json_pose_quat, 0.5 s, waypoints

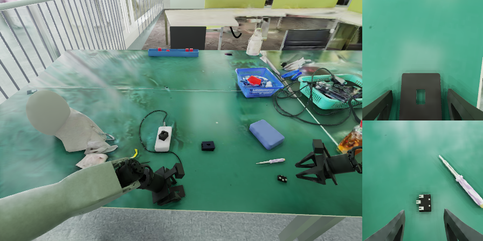R 529 -365 76, 26 69 -67, 92 -40 -5, 44. L 490 78 13, 16 -63 -76, -98 -21 -2, 62. Base. Camera 155 61 624, 77 0 -64, -1 -100 0
{"right": {"position": [0.529, -0.365, 0.076], "rotation": [0.242, -0.769, -0.494, -0.325], "gripper": 0.044}, "left": {"position": [0.490, 0.078, 0.013], "rotation": [0.208, 0.728, -0.593, 0.276], "gripper": 0.062}, "base": [0.000, 0.000, 0.000]}

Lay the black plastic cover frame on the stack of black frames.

{"right": {"position": [0.529, -0.365, 0.077], "rotation": [0.244, -0.769, -0.494, -0.325], "gripper": 0.045}, "left": {"position": [0.491, 0.077, 0.013], "rotation": [0.211, 0.725, -0.595, 0.275], "gripper": 0.000}}
